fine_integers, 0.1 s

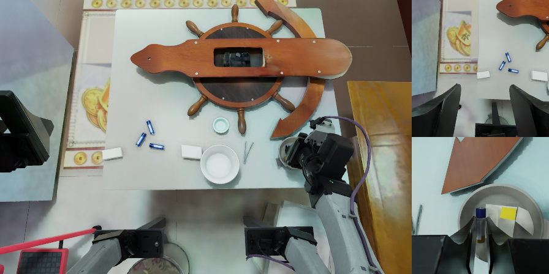R 277 -278 42, 66 2 -75, -18 -97 -18, 12. L 251 270 434, 79 6 -61, 2 -100 -8, 63. Camera 148 -1 768, 23 -1 -97, -1 -100 1
27730,-27838,4214,-28220,3529,-10654,1211,25139,27050,43403,-27506,290,-13527,6318

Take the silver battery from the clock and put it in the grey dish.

27817,-27855,4010,-28282,3467,-10565,672,25134,27050,43414,-27505,290,-13528,6380
